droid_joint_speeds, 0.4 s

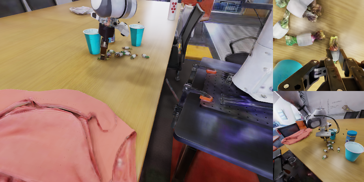R joints -4 47 0 -106 23 161 -57, 659 -42 18, 18 11 -98, -52 86 0, 19. Camera 189 584 378, 31 -74 -60, -90 -43 5

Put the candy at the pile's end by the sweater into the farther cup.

[0.05, -0.26, -0.05, -0.21, 0.01, -0.04, 0.08, 1.00]
